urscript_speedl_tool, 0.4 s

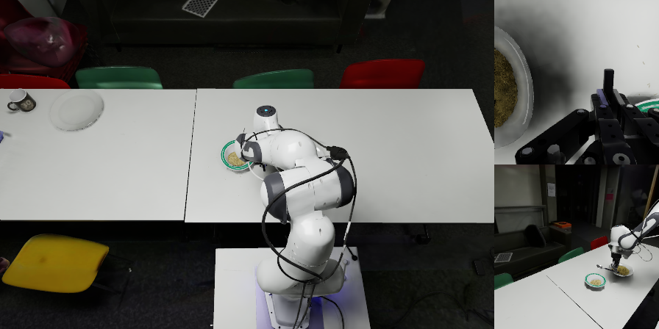R 69 1239 620, 0 99 -12, -99 -1 -16, 9. Camera 1364, 0 89 45, 100 0 0

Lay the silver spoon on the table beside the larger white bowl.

speedl(in_tool([-0.031, -0.267, 0.010, 0.00, -0.09, -0.02]), a=5)
rq_move(255)
